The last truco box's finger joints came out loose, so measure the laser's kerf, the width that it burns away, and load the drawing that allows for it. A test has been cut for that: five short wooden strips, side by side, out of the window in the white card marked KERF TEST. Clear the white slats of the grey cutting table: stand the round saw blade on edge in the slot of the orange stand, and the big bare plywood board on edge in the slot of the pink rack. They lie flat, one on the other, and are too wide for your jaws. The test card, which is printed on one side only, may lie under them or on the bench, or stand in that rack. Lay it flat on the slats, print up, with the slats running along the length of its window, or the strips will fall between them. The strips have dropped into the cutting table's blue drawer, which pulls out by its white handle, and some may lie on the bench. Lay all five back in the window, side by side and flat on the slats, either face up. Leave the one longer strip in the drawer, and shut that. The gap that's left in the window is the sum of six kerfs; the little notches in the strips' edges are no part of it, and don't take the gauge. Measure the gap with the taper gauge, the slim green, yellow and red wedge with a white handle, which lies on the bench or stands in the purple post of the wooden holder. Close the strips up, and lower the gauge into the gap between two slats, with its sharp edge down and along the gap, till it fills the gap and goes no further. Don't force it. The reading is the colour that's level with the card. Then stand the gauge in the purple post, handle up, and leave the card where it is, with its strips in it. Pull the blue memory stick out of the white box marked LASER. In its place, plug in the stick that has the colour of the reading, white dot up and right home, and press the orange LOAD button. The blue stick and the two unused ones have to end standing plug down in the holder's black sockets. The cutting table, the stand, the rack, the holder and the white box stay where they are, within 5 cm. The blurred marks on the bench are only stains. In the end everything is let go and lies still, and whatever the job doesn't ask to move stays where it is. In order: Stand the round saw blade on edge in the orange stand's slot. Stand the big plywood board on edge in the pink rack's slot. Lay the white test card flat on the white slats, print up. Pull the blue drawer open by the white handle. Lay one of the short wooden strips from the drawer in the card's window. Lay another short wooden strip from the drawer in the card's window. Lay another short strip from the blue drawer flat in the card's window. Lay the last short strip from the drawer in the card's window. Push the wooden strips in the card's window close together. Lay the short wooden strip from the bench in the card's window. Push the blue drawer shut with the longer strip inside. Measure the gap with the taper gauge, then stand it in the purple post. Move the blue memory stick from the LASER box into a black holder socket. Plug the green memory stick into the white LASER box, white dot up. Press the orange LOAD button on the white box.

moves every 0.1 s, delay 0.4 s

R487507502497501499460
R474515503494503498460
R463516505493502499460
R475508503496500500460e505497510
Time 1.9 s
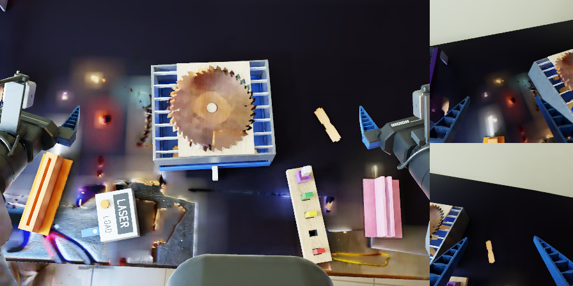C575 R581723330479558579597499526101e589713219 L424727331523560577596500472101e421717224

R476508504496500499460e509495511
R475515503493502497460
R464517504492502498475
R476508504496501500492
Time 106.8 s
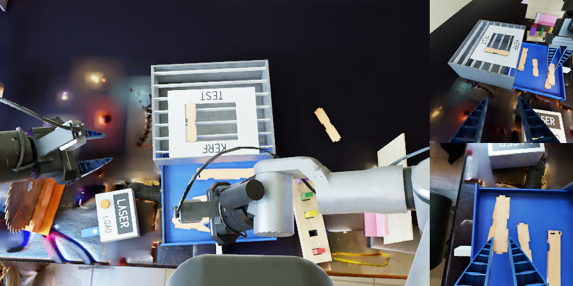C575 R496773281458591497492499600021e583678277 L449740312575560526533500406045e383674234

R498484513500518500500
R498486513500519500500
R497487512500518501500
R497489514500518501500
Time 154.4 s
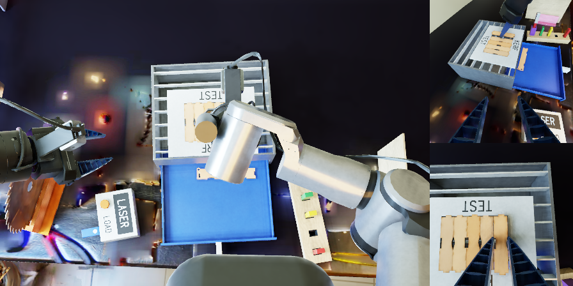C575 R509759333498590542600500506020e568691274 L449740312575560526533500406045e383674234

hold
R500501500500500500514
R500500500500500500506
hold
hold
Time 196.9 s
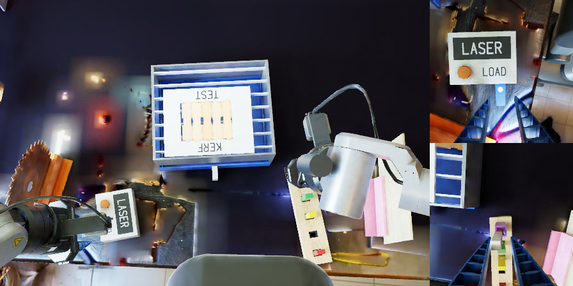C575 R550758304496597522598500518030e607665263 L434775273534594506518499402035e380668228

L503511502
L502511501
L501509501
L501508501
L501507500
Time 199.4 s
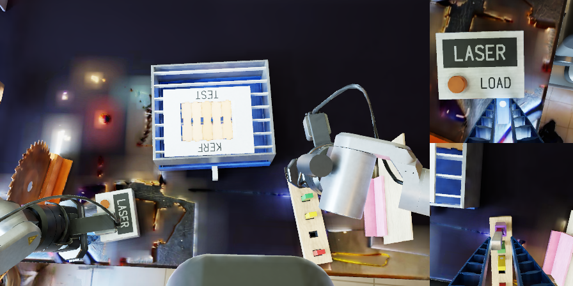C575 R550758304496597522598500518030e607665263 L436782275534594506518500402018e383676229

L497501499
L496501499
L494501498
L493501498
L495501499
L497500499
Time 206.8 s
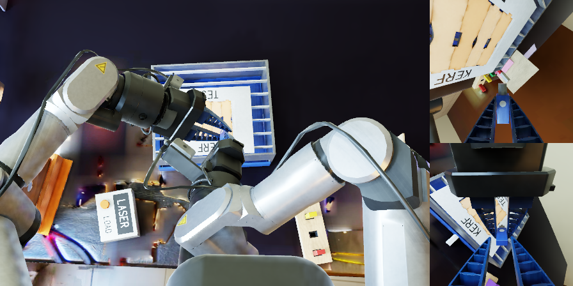C575 R505738316503569573551436558030e552655287 L508743319583554485552436557018e422685276

R501501500500500500483
R501501499499500500484
R500501499499500500484
hold
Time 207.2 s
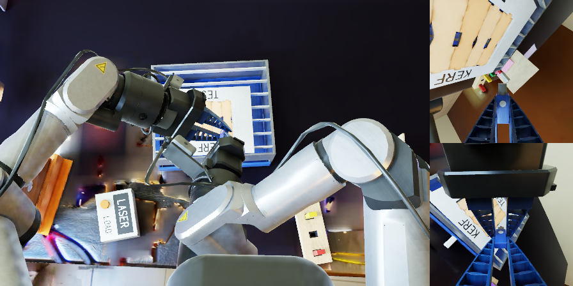C575 R506739317503568573552436557018e552657287 L508743319583554485552436557018e422685276

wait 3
L500500499500500500514
L500500499500500500511
L499500500500500500506
hold
hold
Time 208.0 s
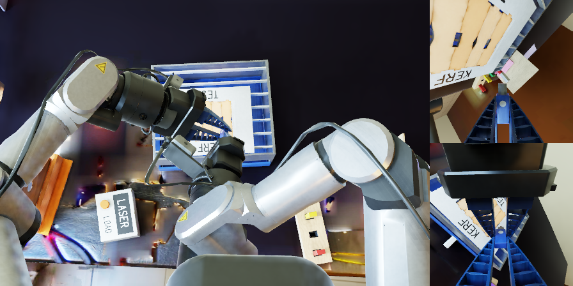C575 R506739317503568573552436557018e553657287 L508743319583554485552436557019e422685276

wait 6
R512501491
R523502482499502501490
R529505477493507502490
R526505478488511505490
R524503480487513507490e530501498
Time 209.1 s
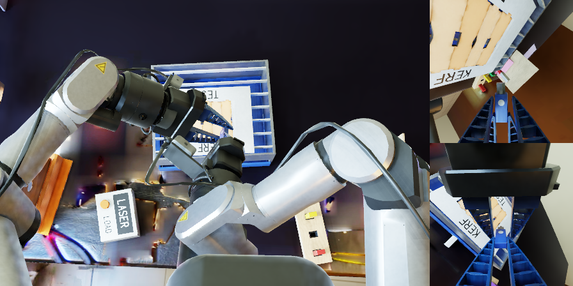C575 R506739316503568573552437557018e554657287 L508743319583554485552436557028e422685276

R523504480487514507490
R524505479487514506490
R523505479487513506490
R524507479487513507490
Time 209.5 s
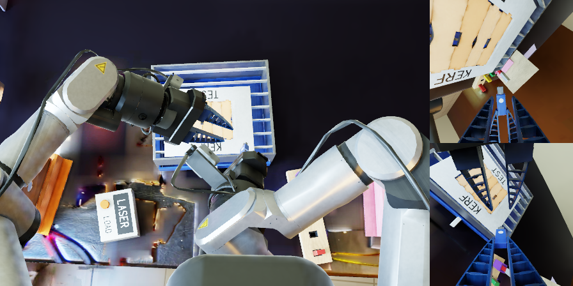C575 R517741308507576565561446557018e562657287 L507743319583554485552436557028e422685276

R525509479487514507490
R526511478487514506490e533497488
R526512477488513506490
R518509485492508504490
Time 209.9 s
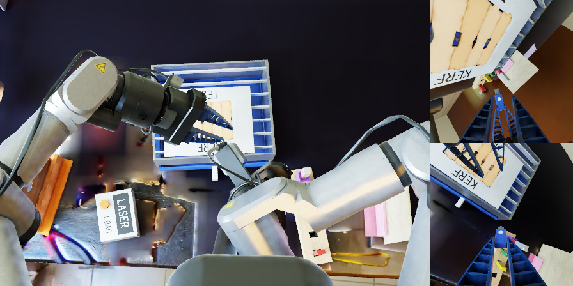C575 R526743299510587547576462553018e575656285 L507743319583554485552436557028e422685276

R518511484492508503490
R521514480490510504490
R520512483491509504490
R520513483491510504490
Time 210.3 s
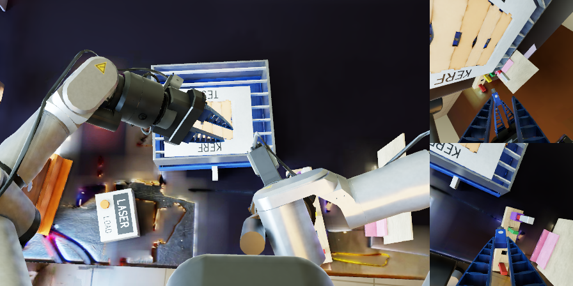C575 R536747290509595530587478543018e588656280 L507743319583554485552436557028e422685276

R523516480489512505490
R518512485491509503490
R516514489494506502490
R514518490495505502490
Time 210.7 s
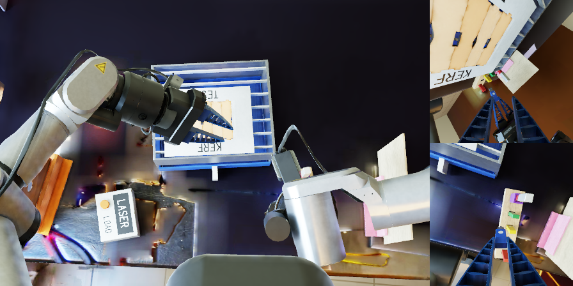C575 R543751283506598518593488534018e597656274 L507743319583554485552436557028e422685276

R517519488495506501490
R513515490496504502490
R509510493497503501490
R506509496
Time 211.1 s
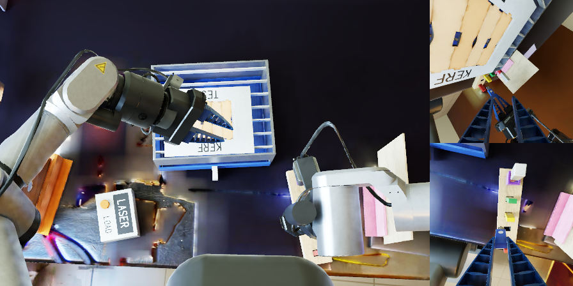C575 R550757278502600506597496525018e604656268 L507743319583554485552436557028e422685276

R502510498
R502510497
R501509497498501501490
R501508498
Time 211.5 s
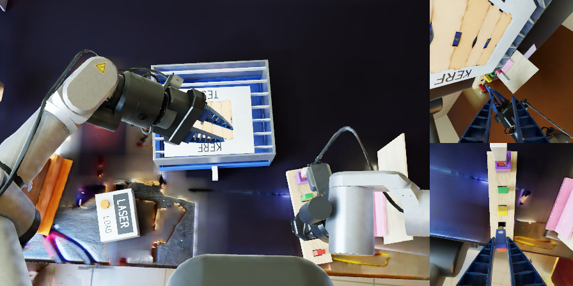C575 R554762275501600502598499520018e608657264 L507743319583554485552436557028e422685276

R501507498
R500507497
R500507498
R500504498
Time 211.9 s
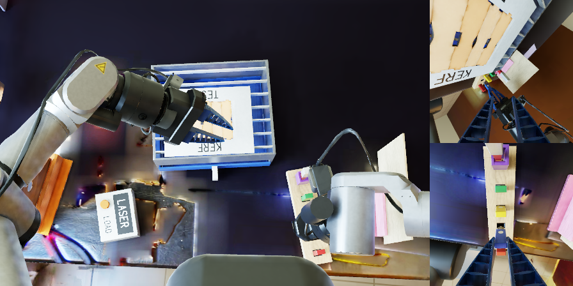C575 R555765274500600501598500519018e608659264 L507743319583554485552436557028e422685276

R500502498e501505498
Re501505498
hold
hold
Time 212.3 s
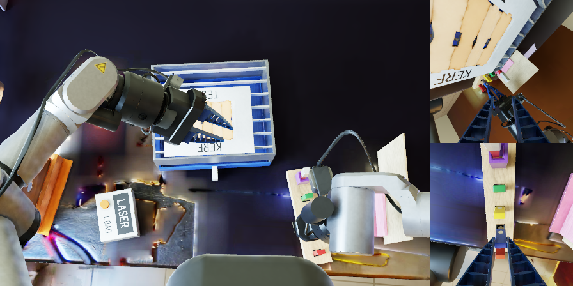C575 R556768274500600500598500519018e608660264 L507743319583554485552436557028e422685276

hold
R500501501
R499503501
R499504501
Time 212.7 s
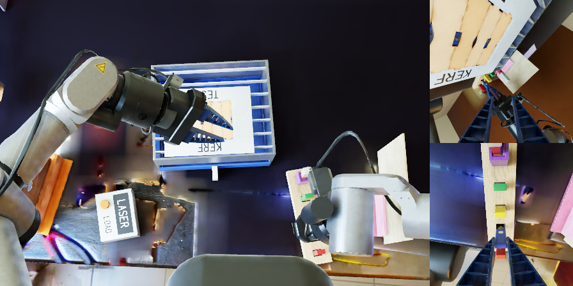C575 R555768274500600500598500519018e608661263 L507743319583554485552436557028e422685276

R499504499
R499505499
R499505499
R500500500
R500500500
hold
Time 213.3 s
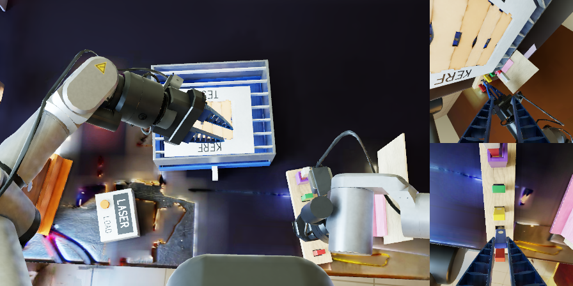C575 R556769274500600500598500519018e608662263 L507743319583554485552436557028e422685276

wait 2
R499501500
R498502499
R498503499
R499504500
R500504500
R499504499
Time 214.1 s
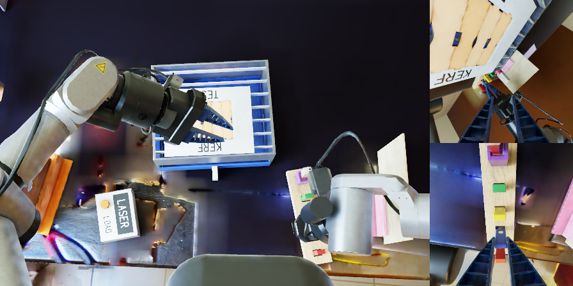C575 R555770274500600500598500519018e608663263 L507743319583554485552436557028e422685276

R499504499
R499504500
R499504500
R499504499
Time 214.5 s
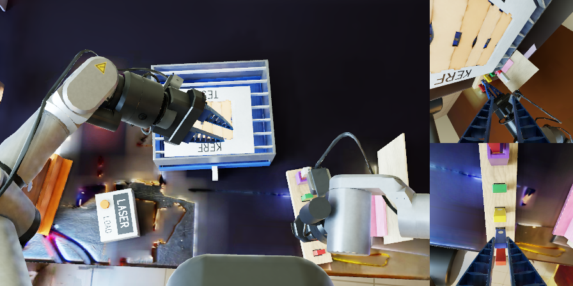C575 R555771274500600500598500519018e607663264 L507743319583554485552436557028e422685276

R499502499
hold
hold
hold
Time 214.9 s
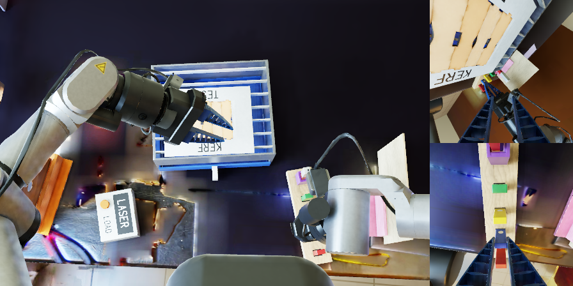C575 R555773274500600500598500519018e607664264 L507743319583554485552436557028e422685276

R500501500500500500516
R500501500500500500516
R500501499500500500513
hold
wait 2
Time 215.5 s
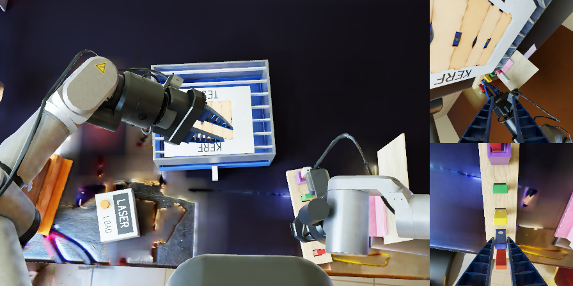C575 R555773274500600500598500519025e607665264 L507743319583554485552436557028e422685276

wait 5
R499489504
R498478508502500500500
R496482525507500501500
R495493530508501502500
R496498529507501501500
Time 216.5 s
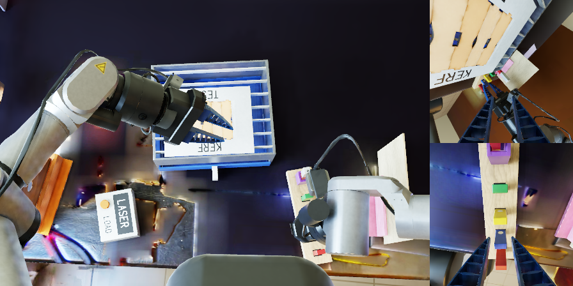C575 R555773273500600500598500519032e607664264 L507743319583554485552436557028e422685276

R498498517504500501500
R497498515504500501500
R498499516504500500500
R497499516504500500500
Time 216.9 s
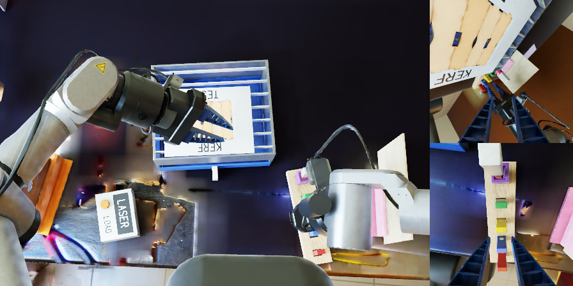C575 R554768281499600507598500518032e607662264 L507743319583554485552436557028e422685276

R497498513504500501500
R498498511503500501500
R499499509
R500499509502501500500
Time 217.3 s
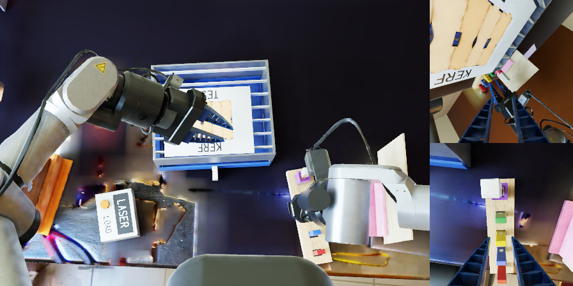C575 R553768286498599511598499518032e606662265 L507743319583554485552436557028e422685276

R498498510
R498498510503500501500
R498498508
R500499504
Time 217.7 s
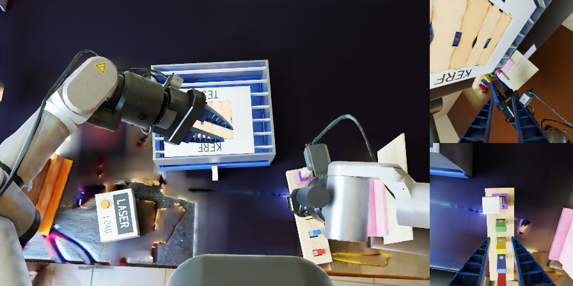C575 R552768290498599514598500518032e606662265 L507743319583554485552436557028e422685276

R501499502
R501499502
R501499502
R501499502
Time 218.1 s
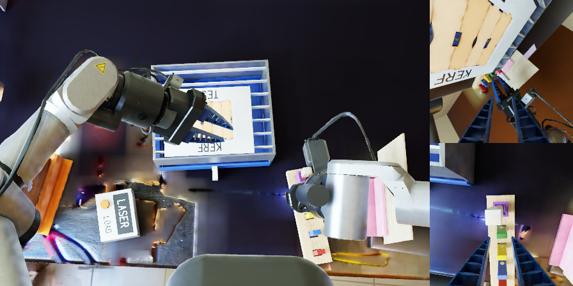C575 R552768292497599517598500518032e606662265 L507743319583554485552436557028e422685276

R501499502
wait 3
R500504502
R500507502
R499508501
R499507500
R500507500
R500507499
R500508499
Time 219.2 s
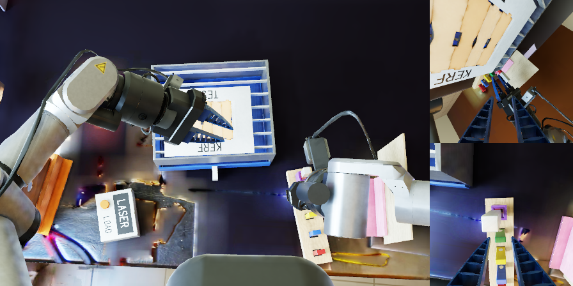C575 R552769294497598518598500517032e606663266 L507743319583554485552436557028e422685276

R499506499
R499504499499500499468
R499502498500500500468
R500501499500499500482
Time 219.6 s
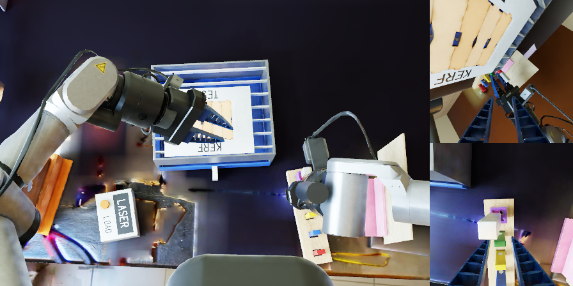C575 R552771294497598518598500517032e605665266 L507743319583554485552436557028e422685276

R500500499500499500484
R500500498499500500484
R500501498499500500484
hold
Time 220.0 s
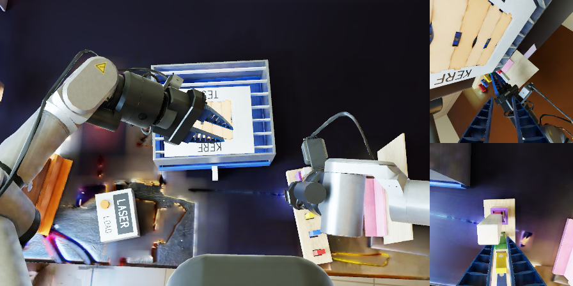C575 R552773294497598518598500518018e604665266 L507743319583554485552436557028e422685276

hold
hold
hold
R500497499
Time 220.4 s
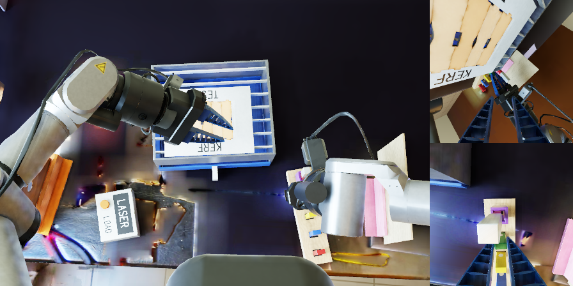C575 R552773294497598517598500518018e604665266 L507743319583554485552436557028e422685276

R500493499
R500483500
R500476500
R491475503505495497490
R484476505510491495490
R475478503511487495490
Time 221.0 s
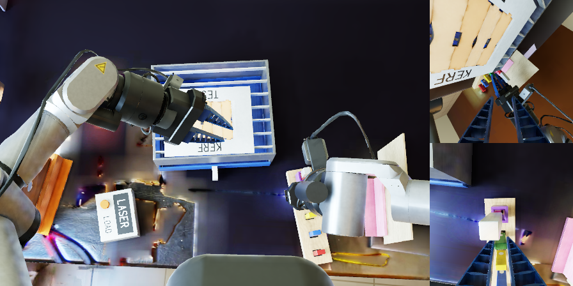C575 R552771294497599517598500518018e605664266 L507743319583554485552436557028e422685276

R474479503512486494490
R472480504512486494490
R472480504512485493490
R473481507512485493490
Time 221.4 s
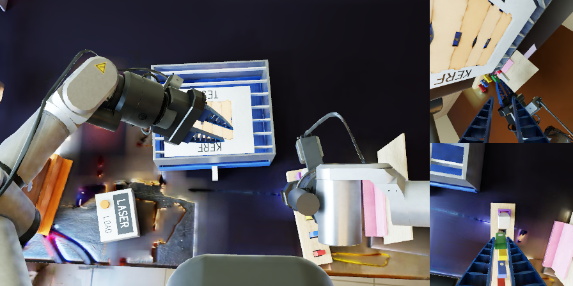C575 R549761295501597525597493525018e603661268 L507743319583554485552436557028e422685276

R473483509512486494490
R474483512512486493490
R474483512512486493490
R474484514512486493490
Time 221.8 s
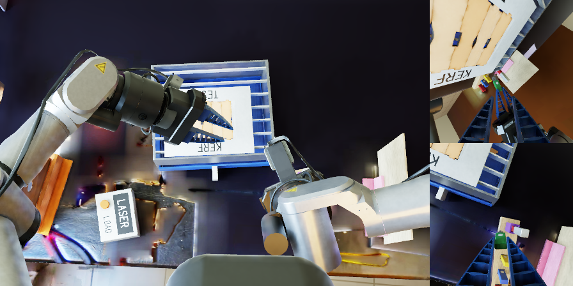C575 R539753298504591542588478541017e594663275 L507743319583554485552436557028e422685276

R475486514512486493490
R475488515512487493490
R477491513510489494490
R480493511508491495490e484504503
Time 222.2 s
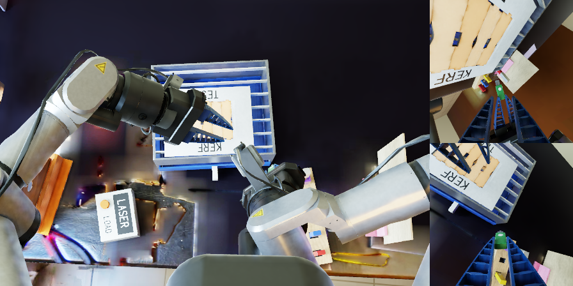C575 R528746303502582558576461552017e583664281 L507743319583554485552436557028e422685276

R490496506504495498490e494505501
R491499504503497499490
R490499506504496498490
R489499506504495497490
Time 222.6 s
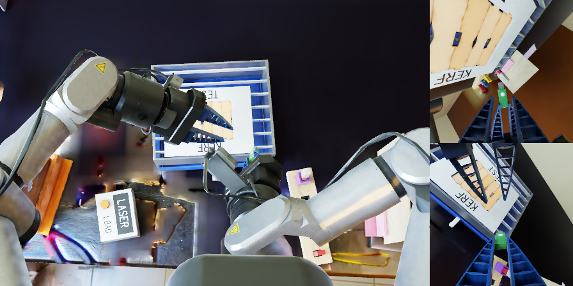C575 R519741309498572570563447557017e573665284 L507743319583554485552436557028e422685276

R492499505503496498490
R493499504502497499490
R494499503502498498490
R493499503503498498490e497508499
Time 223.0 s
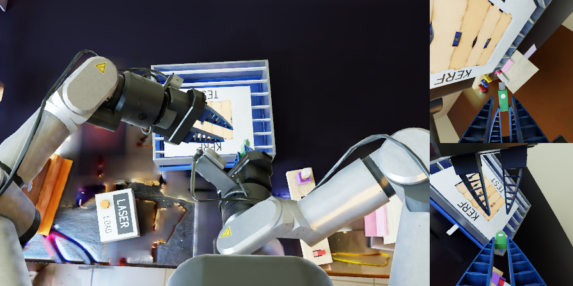C575 R515741312496568573558442557017e570666285 L507743319583554485552436557028e422685276

R493499503503497499490e500509498
R494501502501498499490
R496500501
R498500500
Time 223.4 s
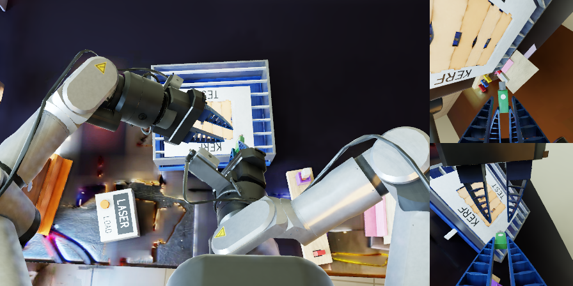C575 R512740313495566575554438557017e568666285 L507743319583554485552436557028e422685276

hold
hold
hold
L505502498
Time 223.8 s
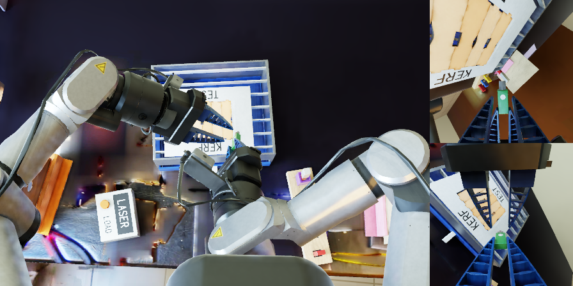C575 R511740314494564576552437557017e567668285 L507743319583554485552436557028e422685276

L509504496499500500500
L511504495
L509504495
L507503495
L507502495
L505501497
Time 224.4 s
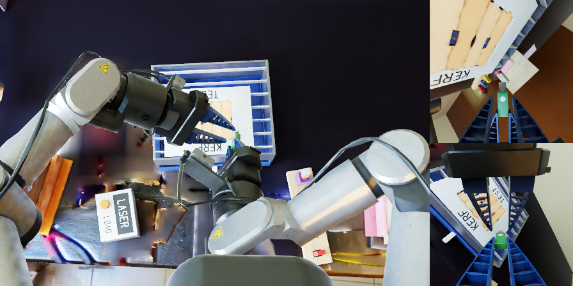C575 R511740314494564576552437557017e567668285 L509743319583554485552437558028e422685276

L505501497
L506502496
L507502495
L505501496
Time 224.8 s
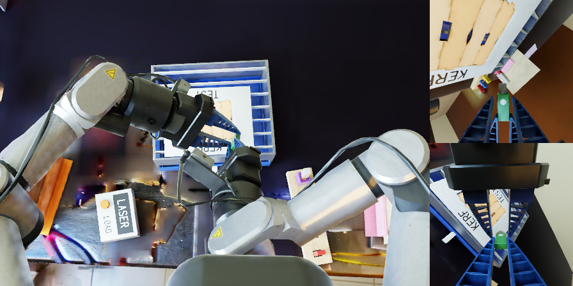C575 R511740314494564576552437557017e567668285 L511744317583554485552437558028e423686276

L503501498499501500472
L502501499499501500472
L501500499500501500483
L501500499500500500483
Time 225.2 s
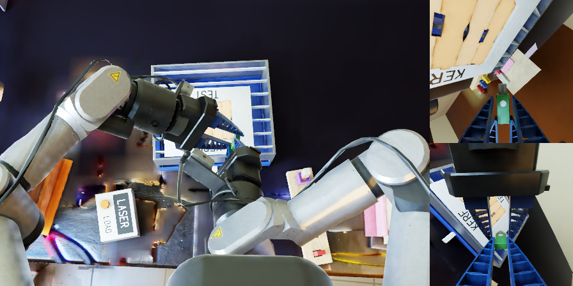C575 R511740314494564576552437557017e567668285 L513745316583554485552437558028e423687276

L501500499500500500483
hold
hold
hold
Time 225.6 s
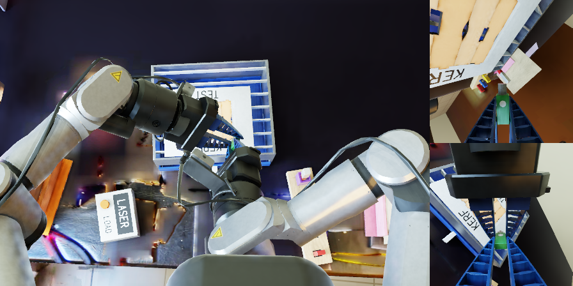C575 R511740314494564576552437558017e567668285 L513745316583554484552437558017e424687276

hold
R500499500500500500514
R500499500500500500512
R499500501500500500509
R500501500
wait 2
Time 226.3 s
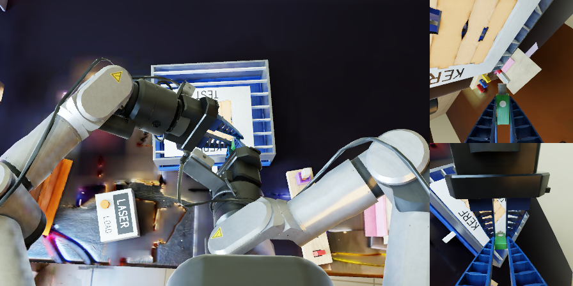C575 R510740314494564576552437557023e567668285 L513745316583554484552437558017e424687276

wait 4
R505493492499501501500 L488494500502502500490
R510486484497503502500 L476488500503503501490
R518488490493508504500 L468492496508507502490
R524493500490512505500 L469498489512512502490
R528496504489514506500 L469502485512514503490
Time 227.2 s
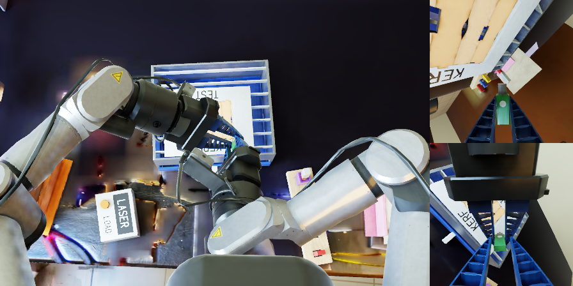C575 R511740314494564576552437557028e568668285 L513745316583554483553437557017e423686276

R529497503488514507500 L469502486512514503490
R529497503488514507500e531478492 L469502486513514503490
R529496505489514506500e529478491 L470502486513513503490
R529494507489514505500 L470503485513514503490
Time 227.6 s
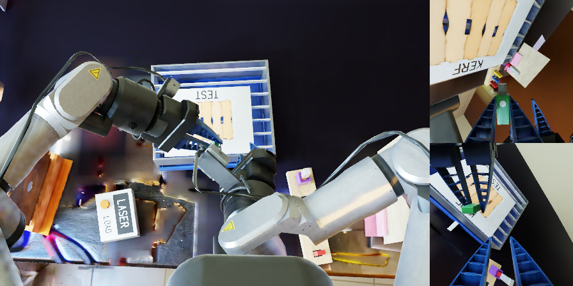C575 R518736310499573569562446557028e574664284 L501743313579558480561432541017e416683274

R530495506489515506500 L470505484512514503490
R518496505494509504500 L470506484512513504490
R507499503499503501500 L470507485513513504490
R500500500 L470508485513514503490
